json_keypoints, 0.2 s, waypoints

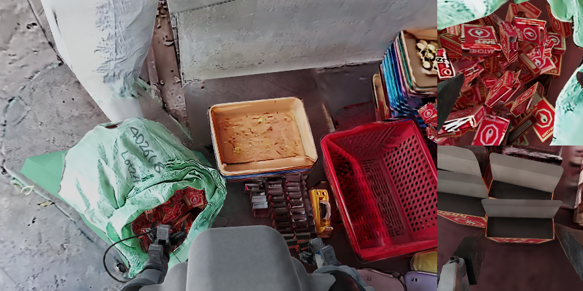R 204 -322 65, 52 16 -84, 30 -95 0, 66. L 307 213 226, 81 -12 -58, -15 -99 -1, 101. Camera -1 24 1517, 43 -1 -90, -6 -100 -2
{"right": {"points": [141.6, -341.8, 165.4, 191.5, -281.4, 65.0, 217.4, -363.1, 65.3]}, "left": {"points": [209.8, 227.6, 295.0, 297.7, 153.2, 225.5, 316.0, 273.2, 226.4]}}

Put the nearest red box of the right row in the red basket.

{"right": {"points": [141.9, -341.2, 164.0, 193.1, -285.1, 63.6, 216.1, -357.6, 63.6]}}
